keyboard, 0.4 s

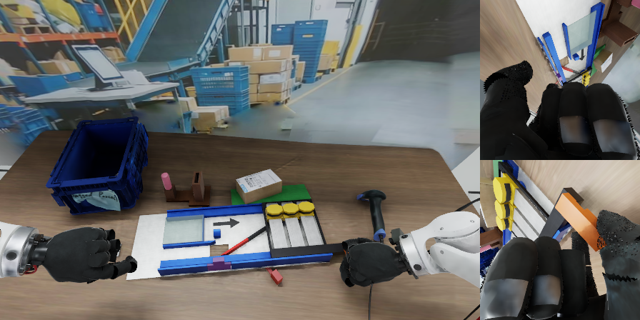R 276 642 269, 11 96 25, 99 -9 -7, 19, tips -10 -124 189, -8 -161 189, -19 -128 102, 4 -122 105, 16 -120 95. L -256 533 226, 24 97 9, 91 -26 32, 35, tips -21 112 194, -22 161 198, -21 118 118, -1 113 120, 10 115 110. Camera 684, 0 71 70, 100 1 0

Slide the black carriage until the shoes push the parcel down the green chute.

R> r19 w2 z8 thumb -3 2 1 index -4 -6 2 L> z3
